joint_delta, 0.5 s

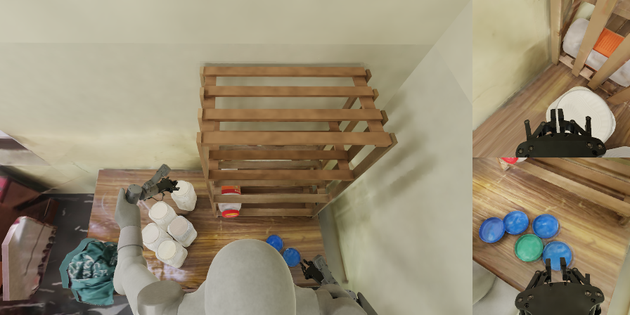R joints -63 36 9 -102 15 -11 23, 162 -293 170, 61 42 -67, 57 -82 0, 15. L joints -31 35 18 -46 -5 8 -57, 549 340 235, 53 -52 -67, -70 -71 0, 3. Camera 43 40 1412, 49 -1 -87, -1 -100 1

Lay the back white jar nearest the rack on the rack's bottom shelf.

L520532483404484575487497
